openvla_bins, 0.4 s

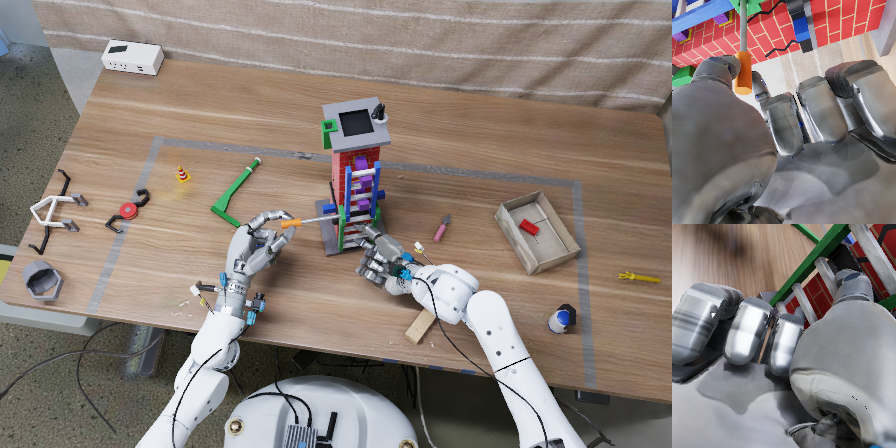R 42 20 1147, -83 -51 25, 4 -50 -87, 43, tips -53 -136 235, -50 -190 235, -20 -143 134, 1 -143 131, 21 -149 124. L -85 -1 1068, 93 -35 -8, -20 -69 70, 12, tips -61 155 216, -62 175 217, -32 149 122, -11 151 120, 9 156 112. Camera 1116, 0 -48 -88

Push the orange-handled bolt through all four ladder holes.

128 128 128 128 128 128 0 128 128 128 128 128 128 128 128 128 128 128 128 128 128 128 142 126 130 128 128 128 18 128 128 128 128 128 128 128 128 128 128 128 128 128 128 128
